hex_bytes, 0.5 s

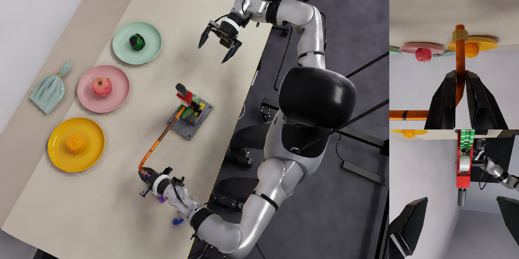R 54 756 477, -56 22 -80, 82 2 -57, 80. L -158 867 137, -70 51 50, -58 -1 -81, 10. Camera 972, 0 96 30, 100 0 0

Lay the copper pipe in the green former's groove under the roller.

800800800800800800011800741807800800800FFF
